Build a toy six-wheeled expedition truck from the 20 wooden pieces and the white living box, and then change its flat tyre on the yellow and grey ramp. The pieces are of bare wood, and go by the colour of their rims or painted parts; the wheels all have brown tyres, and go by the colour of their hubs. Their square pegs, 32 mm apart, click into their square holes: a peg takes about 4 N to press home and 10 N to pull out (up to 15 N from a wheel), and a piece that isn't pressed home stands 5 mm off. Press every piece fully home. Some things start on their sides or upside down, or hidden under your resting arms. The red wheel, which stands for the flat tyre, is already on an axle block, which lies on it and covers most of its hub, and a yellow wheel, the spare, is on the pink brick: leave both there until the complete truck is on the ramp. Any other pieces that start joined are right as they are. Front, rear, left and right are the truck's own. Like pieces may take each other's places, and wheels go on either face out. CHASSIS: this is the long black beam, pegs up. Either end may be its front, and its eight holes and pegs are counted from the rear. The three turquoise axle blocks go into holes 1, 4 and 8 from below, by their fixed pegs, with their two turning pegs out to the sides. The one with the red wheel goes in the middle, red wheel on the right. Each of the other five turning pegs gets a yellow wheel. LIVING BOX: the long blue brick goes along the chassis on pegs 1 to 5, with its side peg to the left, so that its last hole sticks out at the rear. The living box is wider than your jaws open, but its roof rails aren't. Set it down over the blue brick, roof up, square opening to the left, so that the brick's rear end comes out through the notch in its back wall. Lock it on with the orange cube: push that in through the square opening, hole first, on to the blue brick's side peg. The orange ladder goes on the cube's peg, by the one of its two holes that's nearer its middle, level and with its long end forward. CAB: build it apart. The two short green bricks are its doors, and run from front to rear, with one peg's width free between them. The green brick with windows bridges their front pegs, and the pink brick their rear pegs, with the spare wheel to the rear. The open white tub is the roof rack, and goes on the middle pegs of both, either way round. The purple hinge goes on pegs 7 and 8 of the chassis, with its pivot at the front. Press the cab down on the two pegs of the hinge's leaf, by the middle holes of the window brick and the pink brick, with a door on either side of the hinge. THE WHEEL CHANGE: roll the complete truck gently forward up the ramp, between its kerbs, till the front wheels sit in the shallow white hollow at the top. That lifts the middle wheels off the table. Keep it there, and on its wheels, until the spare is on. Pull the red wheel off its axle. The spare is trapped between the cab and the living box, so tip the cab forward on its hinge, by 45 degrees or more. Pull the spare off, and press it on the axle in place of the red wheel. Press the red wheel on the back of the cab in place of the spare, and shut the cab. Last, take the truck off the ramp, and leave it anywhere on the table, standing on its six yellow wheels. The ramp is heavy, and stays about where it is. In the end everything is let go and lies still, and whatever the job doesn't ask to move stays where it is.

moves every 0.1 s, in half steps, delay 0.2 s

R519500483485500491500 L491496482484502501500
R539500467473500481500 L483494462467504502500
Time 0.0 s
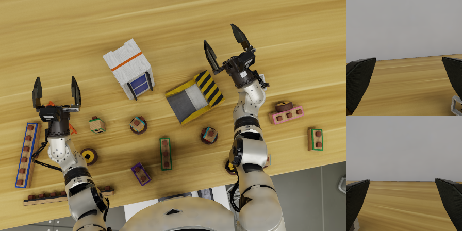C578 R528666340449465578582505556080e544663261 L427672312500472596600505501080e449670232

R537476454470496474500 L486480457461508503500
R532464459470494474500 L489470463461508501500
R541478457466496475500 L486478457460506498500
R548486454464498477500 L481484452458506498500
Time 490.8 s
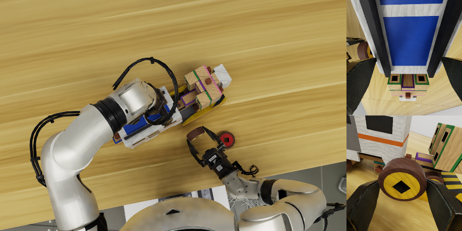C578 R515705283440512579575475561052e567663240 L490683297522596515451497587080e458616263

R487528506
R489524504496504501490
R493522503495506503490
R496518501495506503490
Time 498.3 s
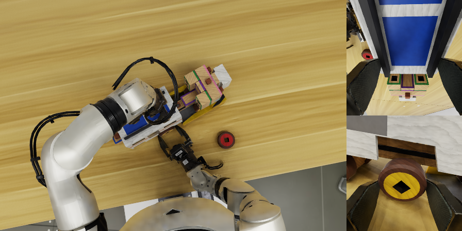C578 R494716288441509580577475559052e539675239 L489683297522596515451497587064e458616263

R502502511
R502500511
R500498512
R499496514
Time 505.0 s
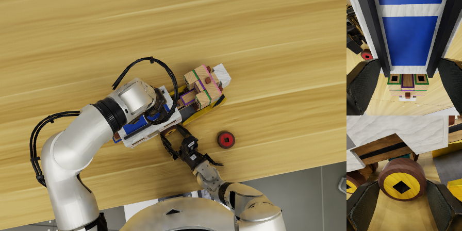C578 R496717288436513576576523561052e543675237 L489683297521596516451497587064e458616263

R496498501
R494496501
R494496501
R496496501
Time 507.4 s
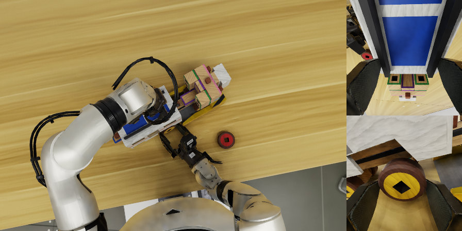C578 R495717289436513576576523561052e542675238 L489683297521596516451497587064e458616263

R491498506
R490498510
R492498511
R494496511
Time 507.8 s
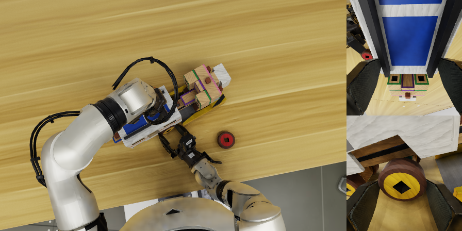C578 R494717289435513575575523562052e542675238 L489683297521596516451497587064e458616263

R496494511
R494494511
R494494511
R496494511
R494492511
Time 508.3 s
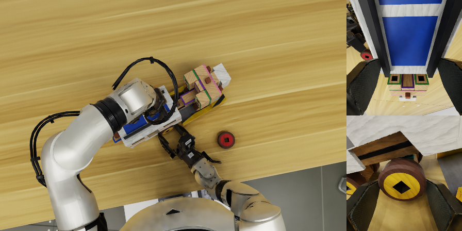C578 R494718289434514574575523562052e541675238 L489683298521596516451496587064e458616263

R494492511
R494492511
R494492511
R494492511
R494492511
R494492511
R496488511502502502490
R498486510503504505490
R496484509503502505490
R496484509
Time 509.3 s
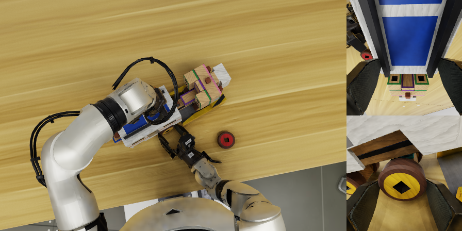C578 R494718289434514574575523562052e541675238 L489683298521596516451496587064e458616263

R494484509
R494486509
R492486509
R492486509
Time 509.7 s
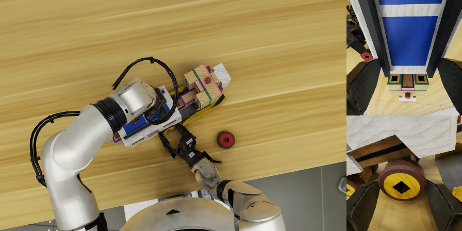C578 R495718289435514575576524561052e542675238 L489683298521596516451496587064e458616263

R492486509
R492486509
R493486507
R493488507
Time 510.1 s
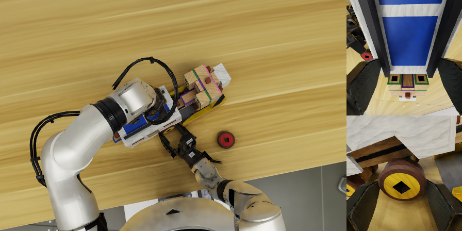C578 R495717289435514575576524561052e543675238 L489683298521596516451496587064e458616263

R492488509
R492488509
R494488509
R494488509
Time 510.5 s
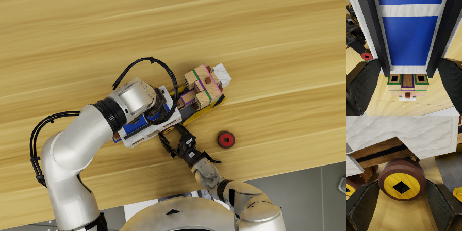C578 R495717289435514575576524561052e543675238 L489683298521596516451497587064e458616263

R494488509
R494488509
R494488509
R494488509
R494488509
R493488507
R493488507
R491488506
R489488506
R491488506
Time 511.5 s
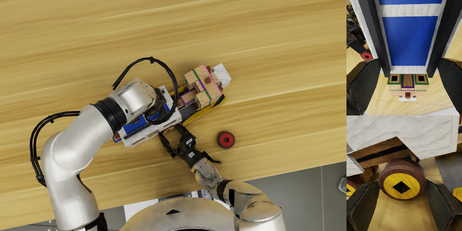C578 R494717289435514575576523561052e543675238 L489683298521596516451497587064e458616263

R491488506
R491488506
R491488506
R491488506
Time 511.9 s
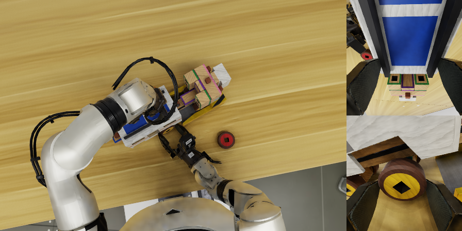C578 R494717289435514575576523561052e543675238 L489683298521596516451497587064e458616263

R493488507
R493488507
R491488506
R491488506
R493488507
R493488507
R491488506
R493488507
R491488506
R491488506
R491488506
R489486504
R489486504
R489486504
R491488506
R491488506
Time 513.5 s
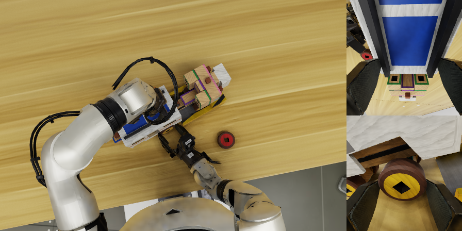C578 R494717289436514575576523560052e543675238 L489683298521596516451497587064e458616263

R493488507
R491488506
R491488506
R491488506
R491488506
R491488506
R491488506
R491488506
R493488507
R491488506
R491488506
R489488504
R489488504
R489488504
R489488504
R489488504
R489488504
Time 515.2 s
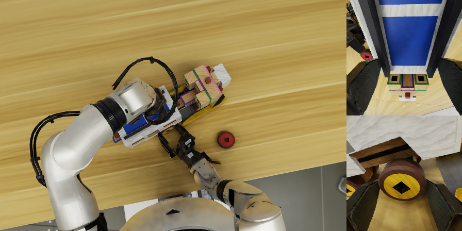C578 R494717289436514576576523560052e543675238 L489683298521596516451497587064e458616263

R489488504
R489488504
R489488504
R489488504
R489488504
R489488504
R489488504
R489488504
R489488504
R495494503502500502490
R500500500500500500490
R509500487
R515498474
R517498463505498493490
R519504453507496485490
R513502464513496476490
R508502477516496468490
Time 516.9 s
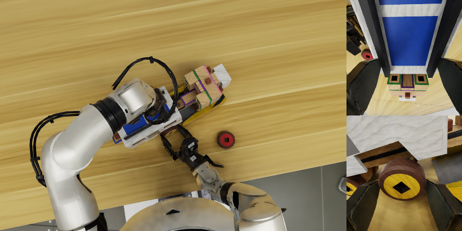C578 R497716286438513577578520560052e546674237 L489683297522596515451498587064e458616263

R503506484519496463490
R504506489520496461490
R506506489520496459490
R510504490522496459490
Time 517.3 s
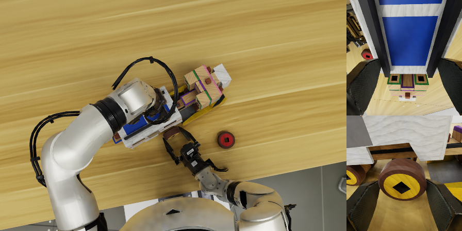C578 R499714284440515578579496562052e551673239 L489683297522596515451497587064e458616263

R508504489522498459490
R510504492522498459490
R509504494522498459490
R511504494522498459490
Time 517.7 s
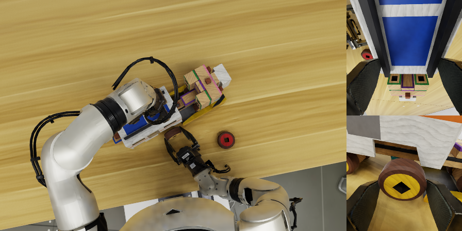C578 R500713284443517580574470560052e553671241 L489683297521596515451497587064e458616263

R511504494522498459490
R513504494522498459490e510498492
R513504496522500459490e508500489
R516500501524502460490
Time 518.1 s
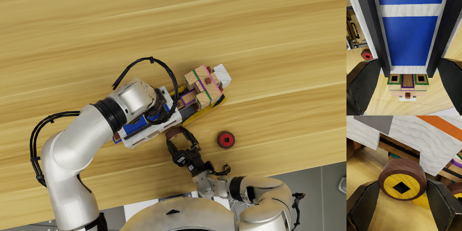C578 R501712284445519582566449556052e554671243 L489683297521596515451497587064e458616263

R516500501524502460490
R516500499524500460490
R515502497524498458490
R513500496524498460490
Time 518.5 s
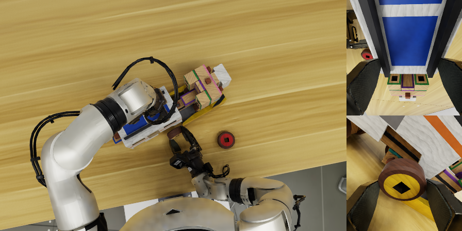C578 R503711285450518585550426545052e555671242 L489683297521596515451497587064e458616263

R515500497524500460490
R513500496524500460490
R513498498524500460490
R513498498524500460490
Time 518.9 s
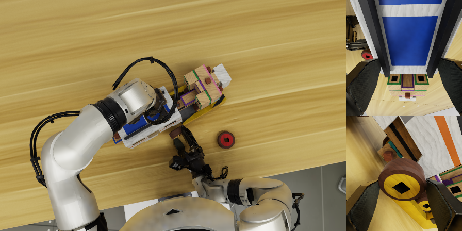C578 R504710285453517587531411534052e554671242 L489683297521596515451497587064e458616263

R511500496515500472490
R507502495507500485490
R505502495501500494490
R503502494
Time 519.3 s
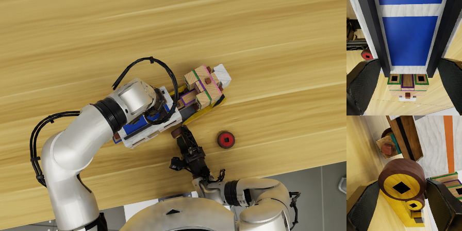C578 R505709286456515588516404525052e553671242 L489683297521596515451497587064e458616263

R503504494
R505504495
R503504494
R503504496
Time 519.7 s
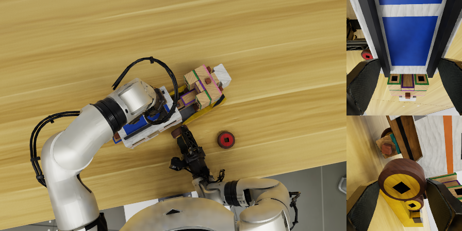C578 R505709286456515588516404524052e553671242 L489683297521596515451497587064e458616263

R503502496
hold
hold
hold
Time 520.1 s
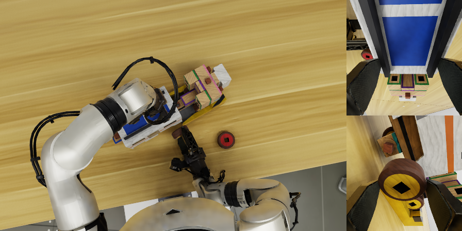C578 R505709285456516588515404524052e553671242 L489683297521596515451497587064e458616263

hold
R496504499491500513490
R490506498485500528490
R488510498478502539490
R492510500476504538490
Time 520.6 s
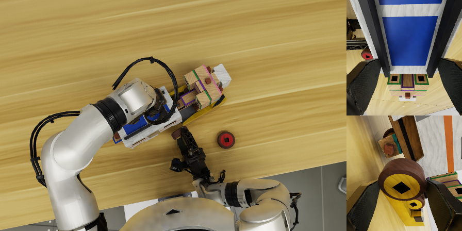C578 R504710284454516587521406528052e553671242 L489683297521596515451497587064e458616263

R490508500476504540490
R490508500476502540490
R490510500476502540490
R490508500476504540490
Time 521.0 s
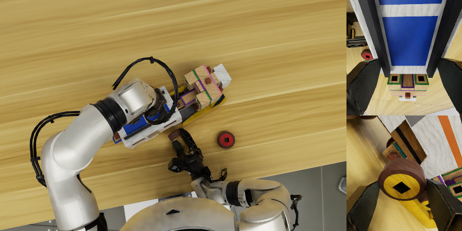C578 R503712284451517586539416539052e553671241 L489683297521596515451497587064e458616263

R490508500476504540490
R490506500476504540490
R489508502478504541490
R489506502476504542490
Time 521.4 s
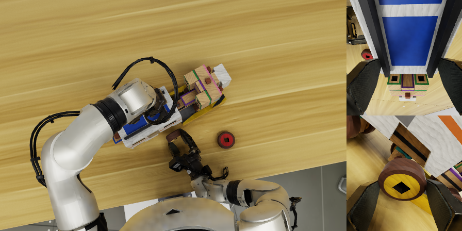C578 R500714283447517583558436550052e552672241 L489683297521596515451497587064e458616263

R491508506476504540490
R490506510478504539490
R491504517487504524490
R494502519493504513490
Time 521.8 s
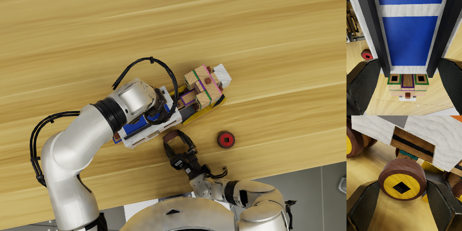C578 R498716283444516581569456557052e550673240 L489683297521596515451497587064e458616263

R496500522497504506490
R495498524
R495496524
R494496523
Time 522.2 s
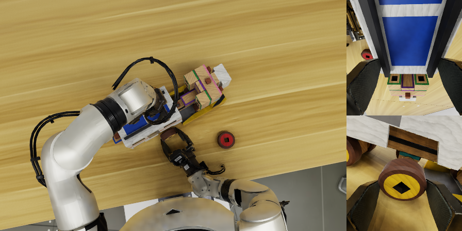C578 R497717285443516581573464558052e547674240 L489683297521596515451497587064e458616263

R495498517
R500498512
R502498509
R500496508
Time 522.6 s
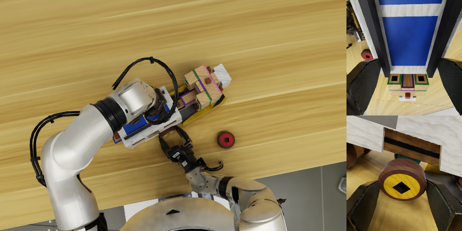C578 R495717287444516581573464558052e545674241 L489683297521596515451497587064e458616263

R500496508
R502496509
R501498506
R499498504
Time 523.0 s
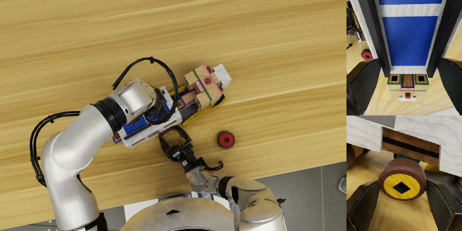C578 R496716288444516581574465558052e545674241 L489683297521596515451497587064e458616263

hold
hold
hold
R496500501
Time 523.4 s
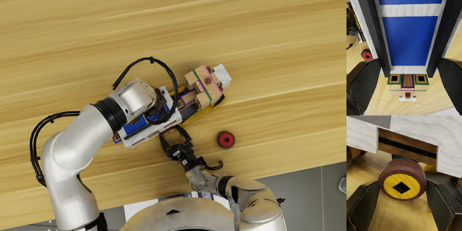C578 R496716288444516582574465557052e545674241 L489683297521596515451497587064e458616263

R494500501500502500490
R496500501
hold
hold
hold
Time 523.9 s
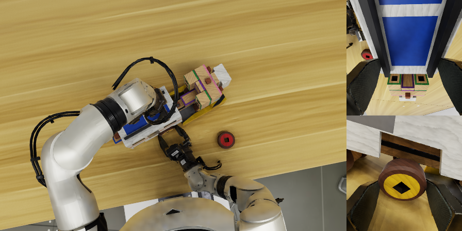C578 R495716288445515582575465557052e544674241 L489683297521596515451497587064e458616263

R502500502498504498490
R499502504
R497500504
R501502504
R499500504
